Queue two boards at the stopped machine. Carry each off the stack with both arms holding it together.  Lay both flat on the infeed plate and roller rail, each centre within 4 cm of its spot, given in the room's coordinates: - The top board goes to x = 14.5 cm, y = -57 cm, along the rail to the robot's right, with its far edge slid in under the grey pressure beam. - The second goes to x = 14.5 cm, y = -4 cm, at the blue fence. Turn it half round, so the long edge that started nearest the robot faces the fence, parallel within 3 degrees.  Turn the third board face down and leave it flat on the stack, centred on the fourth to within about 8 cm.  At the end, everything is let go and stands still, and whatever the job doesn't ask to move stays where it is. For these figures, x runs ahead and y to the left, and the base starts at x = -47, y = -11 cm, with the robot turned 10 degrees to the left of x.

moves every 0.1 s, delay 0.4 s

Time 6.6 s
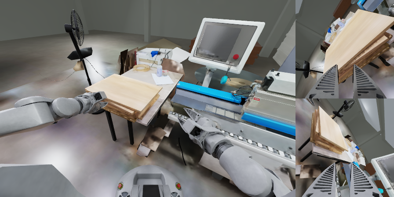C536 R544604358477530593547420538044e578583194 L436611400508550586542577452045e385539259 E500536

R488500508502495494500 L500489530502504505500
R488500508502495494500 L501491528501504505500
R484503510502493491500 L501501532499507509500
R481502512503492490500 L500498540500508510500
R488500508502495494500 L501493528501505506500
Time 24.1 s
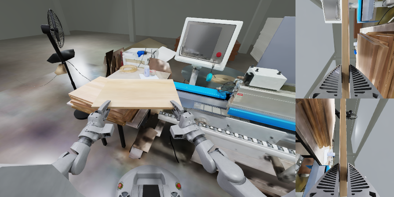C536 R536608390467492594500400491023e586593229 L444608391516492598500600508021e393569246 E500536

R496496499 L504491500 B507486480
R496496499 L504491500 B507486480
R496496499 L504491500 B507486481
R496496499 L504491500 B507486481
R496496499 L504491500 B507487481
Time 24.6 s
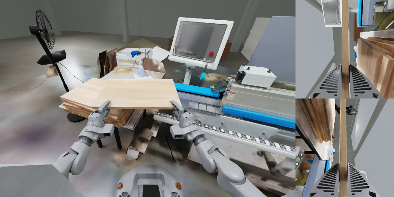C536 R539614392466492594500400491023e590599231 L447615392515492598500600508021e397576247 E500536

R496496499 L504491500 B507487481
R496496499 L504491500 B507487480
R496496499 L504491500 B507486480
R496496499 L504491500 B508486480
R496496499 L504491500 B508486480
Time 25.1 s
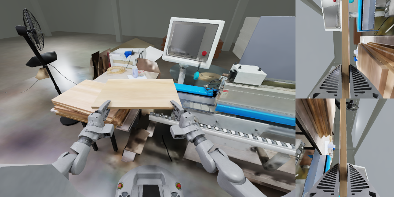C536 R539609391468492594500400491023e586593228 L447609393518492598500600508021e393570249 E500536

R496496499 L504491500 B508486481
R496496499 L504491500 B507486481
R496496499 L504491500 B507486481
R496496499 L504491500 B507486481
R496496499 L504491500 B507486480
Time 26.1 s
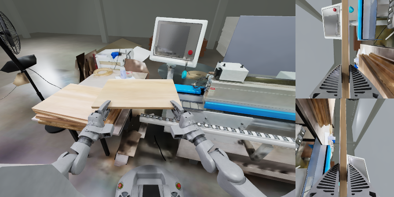C536 R536611389468492594500400491023e583595227 L444611391517492598500600508021e391572246 E500536

R496496499 L504491500 B507486481
R496496499 L504491500 B507486480
R496496499 L504491500 B507486480
R496496499 L504491500 B507487480
R496496499 L504491500 B508487480
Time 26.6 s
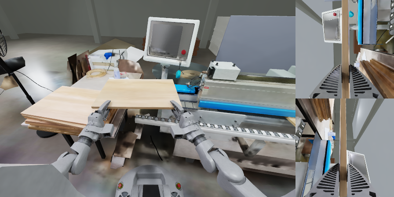C537 R537611390467492594500400491023e586596228 L445611391516492598500600508021e393572246 E500536

R496496499 L504491500 B508487481
R496496499 L504491500 B508487481
R496496499 L504491500 B508486481
R496496499 L504491500 B508486481
R496496499 L504491500 B507486480
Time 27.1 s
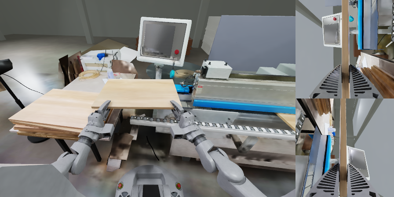C536 R538611390468492594500400491023e585596228 L446612392517492598500600508021e392573248 E500536

R496496499 L504491500 B507486480
R496496499 L504491500 B507487480
R496496499 L504491500 B508487481
R496496499 L504491500 B508487481
R496496499 L504491500 B508487481
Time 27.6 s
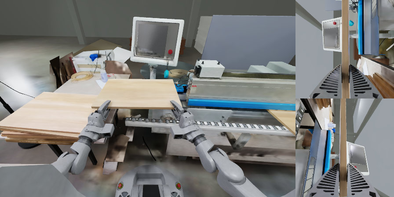C536 R538610390468492594500400491023e585595228 L446611392517492598500600508021e392572248 E500536

R496496499 L504491500 B506489486
R496496499 L504491500 B505492492
R496496499 L504491500 B503495496
R496496499 L504491500
R496496499 L504491500
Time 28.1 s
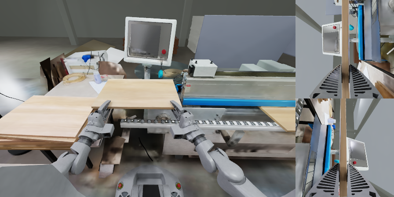C536 R538613393467492594500400491023e586597231 L446613394516492598500600508021e394574249 E500536

R496496499 L504491500
R496496499 L504491500
R503501486502498500490 L510497488
R509507474 L517503476503501500490
R509510472 L517506474503501500490
R504520481 L511515484
R500528489 L508523491
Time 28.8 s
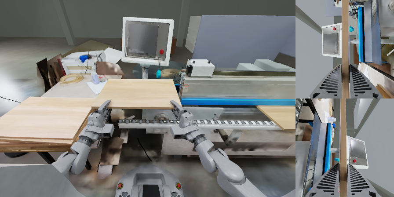C536 R538610388467491594500400491023e586594226 L446610389517492598500600509021e393572245 E500536

R499525493 L506519496
R497522499 L504516501503501500490
R495525501503499501490 L502520503503501500490
R495523502 L502518504
R496521503 L503517505
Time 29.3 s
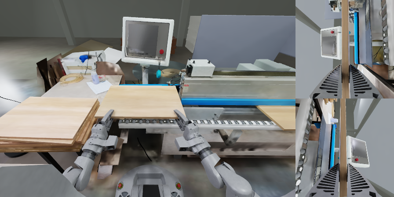C536 R542622379466492594500400492023e587593223 L450623380517492598500600508021e398577243 E500536

R496524504 L503522505503501500490
R496522503 L503519504
R496520504 L502518505
R496521505 L502519505
R495522505501499499490 L502519506
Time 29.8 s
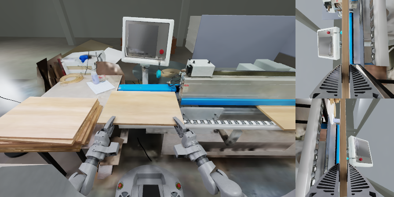C536 R542638379467491594501400491023e582595229 L450638381517492598500600508021e404582247 E500536

R496514506 L503512507
R496510505 L503507507e515508508
R496504504 L502501505e510506502
R495503504501499500490 L502500504501500499490
R495504504 L502501505
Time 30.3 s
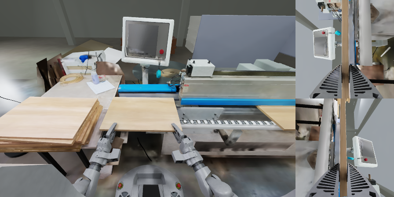C536 R542650380466492594500400491023e576598237 L450651382518492598500600508021e411588253 E500536

R496503505 L502501505
R496499504 L503497504
R496497504 L503495504
R496498503 L503496504
R496499503501499500490 L503497504
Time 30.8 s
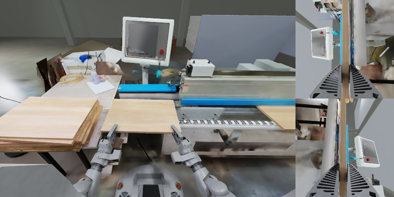C536 R542656381466493594500400492023e573599242 L450656383518493598499600507021e416590257 E500536

R496500503 L502498504e506503500
R495502503 L502499504e506503500
R496502503 L503501502
R496500502 L502499501
R495498501 L502497501e498500498
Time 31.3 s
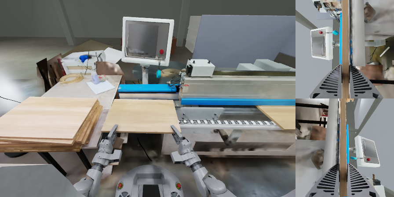C536 R542657383466492594500400492023e572599245 L450656385518492598499600508021e418591259 E500536

R495498500 L502497501
R496498500 L502497500
R496498500 L502497500
R495498500 L502497500
R495498500 L502497500
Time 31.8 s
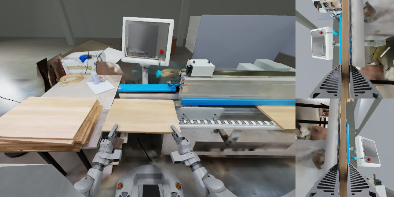C536 R542658383467492594501400491023e571599248 L450657385518491598500600509021e421591260 E500536

R496498500 L502497500
R497499499 L503498500
R497499499 L503498500
R496499499 L502498500 B502494500
R496499499 L502498500 B502489500
R496499499 L502497500 B502484500
R497499500 L503497500 B501481500
R497499500 L503498500 B501479500
R496499499 L502498500 B500478500
R496499499 L502498500 B499478500
R497499499 L503498500 B499478500
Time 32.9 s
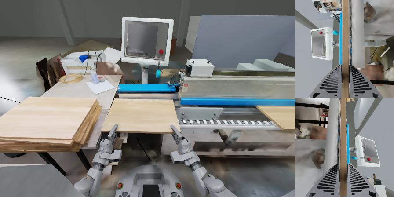C536 R543658384466492594500400491023e572599248 L451657386517491598500600509021e422591260 E500536

R497499499 L503497500 B499478500
R497499499 L503497500 B499478500
R497499499 L503498500 B499478500
R497499499 L503498500 B499478500
R497499499 L503498500 B498478500
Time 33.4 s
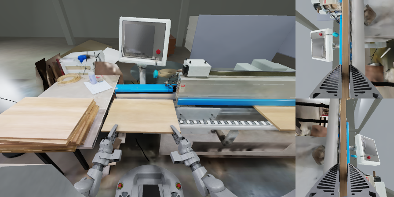C535 R545651386465492593500400491023e576593251 L454651386516491598500600509021e426585260 E500536

R498499499 L503498500 B498478500
R498499499 L503498501 B498478500
R498499500 L504498501 B499477500
R498499500 L504497500e498500496 B499477500
R498499499 L504498500e498500496 B499477500
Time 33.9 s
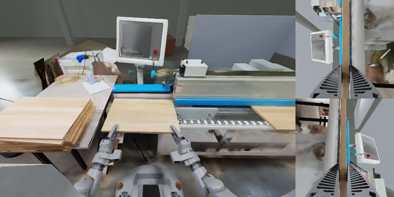C536 R542656385466492594500400491023e570597249 L450656387518491598500600509021e420590261 E500536

R498499499 L504498500 B499478500
R498499499 L504498500 B499478500
R498499499 L503498500 B498478500
R498499499 L503498500 B498478500
R498499499 L504498500 B498478500
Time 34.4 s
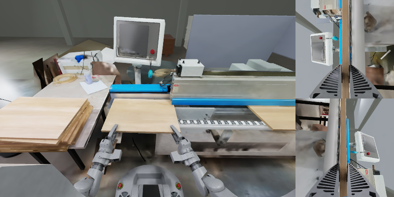C537 R542660385465492593500400491023e572601249 L450659386516491598499600509021e422594259 E500536

R498499499 L504498500 B499478500
R498499499 L504498500 B499478500
R498499499 L504498500 B499478500
R498499499 L504498500 B499478500
R498499499 L504498500 B499478500
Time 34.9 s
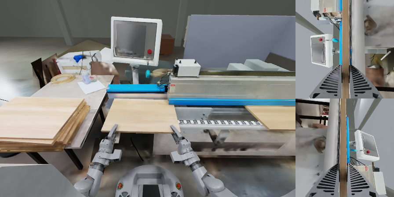C536 R542657385466492593500400491023e571598250 L450656386517491598500600509021e421591260 E500536

R498499499 L504498500 B498478500
R498499499 L504498500 B498478500
R499499499 L504498500 B498478500
R499499499 L504498500 B499478500
R498499499 L504498500 B499478500
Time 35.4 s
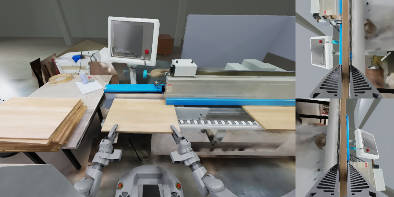C535 R540654385466492594500400491023e569595250 L448653387517491598500600509021e419588261 E500536

R498499499 L504498500 B499477500
R499499499 L504498500 B499477500
R499499499 L504498500 B499477500
R499499499 L504498500 B498478500
R499499499 L504498500 B498478500
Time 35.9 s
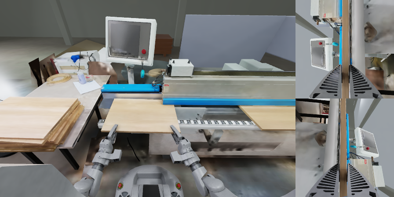C536 R542658384465492593500400491023e572599248 L451657385517491598500600509021e422592259 E500536

R499499500 L504498500 B498478500
R499499500 L504498500 B499478500
R499499499 L504498500 B499478500
R499498499 L504498500 B499478500
R499498500 L504498500 B499478500
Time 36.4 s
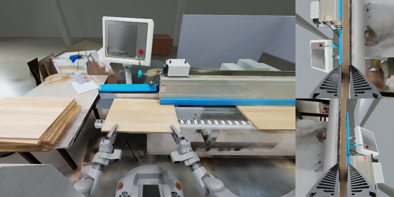C536 R541661383465492593500400491023e571602248 L449660384516491598500600509021e422595258 E500536

R499499499 L504498500 B499478500
L504498500 B499478500
L504498500 B498478500
L504498500 B498478500
L504498500 B498478500
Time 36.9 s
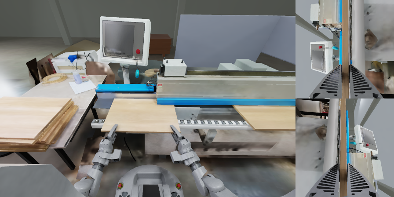C536 R540657382466491594500400491023e569598246 L449656385518491598500600509021e419591259 E500536

L504498500 B499478500
L504498499 B499478500
L504498499 B499477500
L504498500 B499477500
L504498500 B498477500
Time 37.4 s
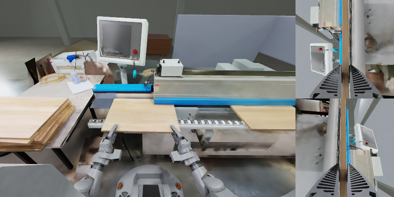C537 R542660388465491593500400491023e573602253 L451660389516491598500600509021e423594263 E500536

L504498499 B498478500
L504498499 B498478500
L504498500 B499478500
L504498500 B499478500
L504498499 B499478500
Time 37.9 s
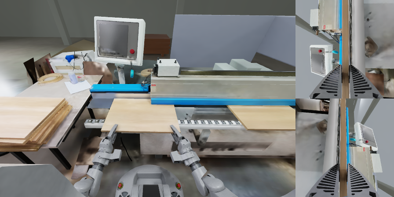C536 R541659384466491593500400491022e570600248 L449658385517491598500600509021e421593259 E500536

L504498499 B499478500
L504498500 B499478500
L504498500 B499478500
L504498499 B498478500
L504498499 B498478500
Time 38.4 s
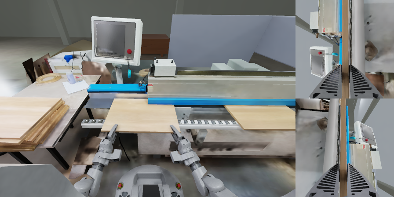C536 R548660383467491594500400491022e576602247 L456660385518491598500600509021e427595259 E500536

L504498500 B498478500
L504498500 B499483500
L504498499 B499488500
L504498499 B499492500
L504498500
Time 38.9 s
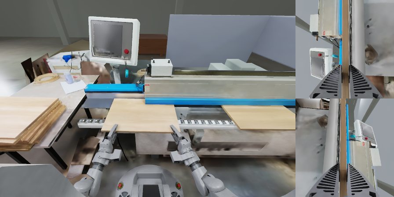C536 R540658383466491594500400491022e569599247 L448657385517491598500600509021e419592259 E500536

L504498500
L504498499
L504498499
L504498500
R509500500499500500490 L514498499499502500490
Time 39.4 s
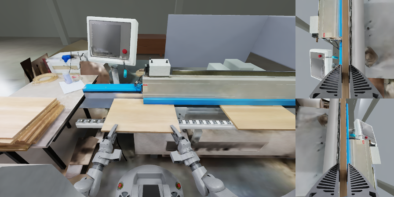C537 R540660386465491593500400491022e572601250 L449660386516491598500600509021e421594259 E500536

R519500500498501500490 L524498499498503500490e499502489
R524501499497502500490 L529499497498504500490
R525502498497502500490 L530500496498503500490
R531502499498503501490 L536501496498504500490
R537503499498504501490 L542503496498505500490
R526504498 L531503497499504499490
R526504497498502500490 L531503498499504499490
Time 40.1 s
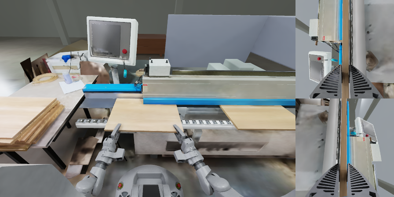C537 R549658384468494594499400493023e574600245 L458658386520493598500600507021e421594257 E500536

R532503498498502500490 L537502499498504500490
R527502498 L532502499498504500490
R527502498499503501490 L531502498499504500490
R533503498499503501490 L537503498499504500490
R527502498 L531502499499503500490
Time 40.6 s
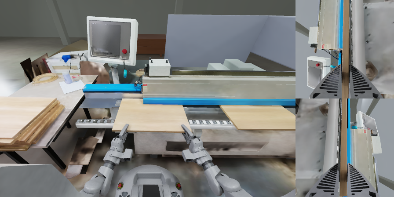C537 R564659384472496596499400495023e579599245 L473658385525495597501600505021e424596257 E500536

R527501500499502501490 L531501500499503500490
R533501500498503501490 L537501499499504500490
R527500501499503500490 L531500499499504500490
R526500501499503500490e501499505 L530500500499504500490
R529501501 L533501501499504501490
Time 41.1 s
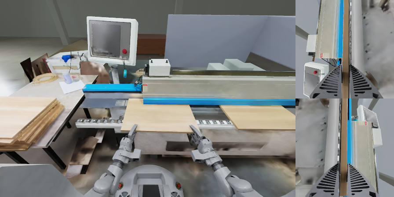C537 R576660383475497597499400497023e582598246 L485659385529497596501600503021e428597258 E500536

R522502500499502501490 L527501501499503501490
R517501503 L521501502499502500490
R517500503499502501490 L521501502499503500490
R518500503 L522500502500503500490
R511500502 L516500500
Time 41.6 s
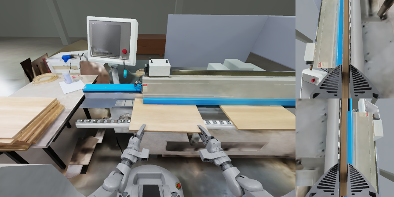C537 R590660384480498598499400498023e584598248 L498659386534498594500600502021e433598261 E500536

R510499502 L514499500
R509499503500501500490 L513499500499502500490
R510499503 L514499501
R508499502 L512499500
R507499501 L511500500
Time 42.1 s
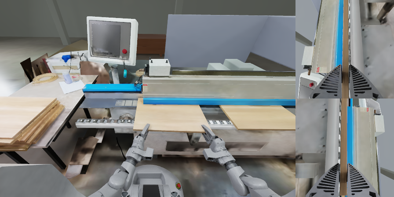C537 R596660385481499598500400499023e585597252 L504660387536499593500600501021e436598263 E500536

R506500501500501501490 L510500500
R506499501 L510500500500502500490
R505499502 L510499500
R504499501 L509499500
R503499501 L507499499
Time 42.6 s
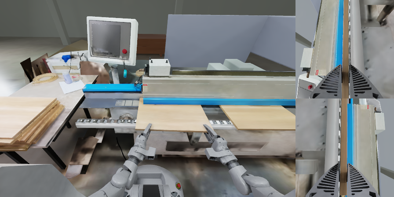C537 R600660385483499598499400499022e586597255 L508660387536499593501600500021e438598264 E500536

L505500499
L505500498
L505499498
L505499498
L505499498
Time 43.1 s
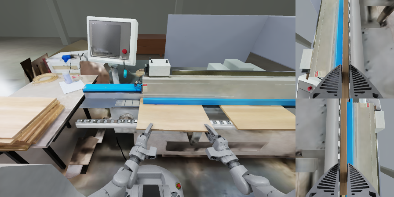C537 R601660386483499599500400499022e586596256 L509660388537499593500600500021e439598265 E500536

L505500498
L505500498
R500501500499500500524e500500496 L505501498500501500526
R500502500499500500524e499500500 L504502498500501500526
R500502498500500500522 L504502498500501500524
R504504497499501500505 L500502500500500501505
R504503499
R505503498
R507504497 L499502500
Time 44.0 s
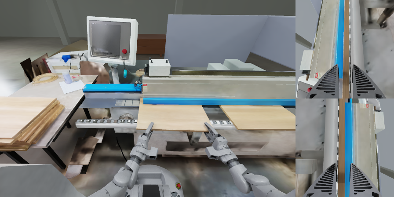C537 R600660386482499598500400499044e585596256 L511660387538499593501600501044e439598265 E500536

R505503498 L499501500
R506502484497501499500 L493501486497500501500
R508500471494501499500 L488501472494500502500
R504503472495500499500 L487504475495500502500
R502505469495499499500 L487505473495500503500
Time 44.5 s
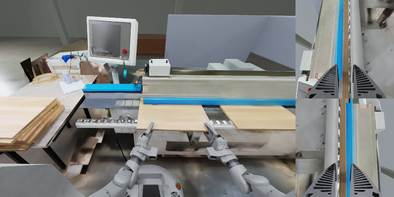C537 R600661386482500598500400500044e586596253 L511660387538499592500600501045e438598263 E500536

R506502467493500498500 L485504469494500503500
R504502474495500498500 L488503476495500502500
R502496475492500499500 L489496478493500503500
R505486474488500498500 L488486476489500505500
R500469478484499497500 L491469480485500507500
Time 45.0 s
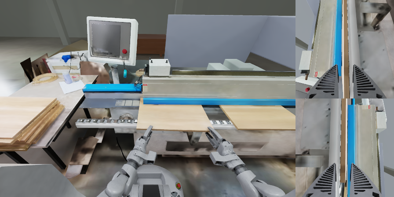C537 R603660374483509598499400509044e592594234 L507659376538508592497600492045e428597251 E500536

R495460487481499497500 L495457489483500507500
R487453495483498497500e532460471 L491449498485499506500
R482455497485498497500e528466484 L485449501487499505500
R477467501491498498500 L477461505493498503500
R472478505497498500500 L472472508498498501500
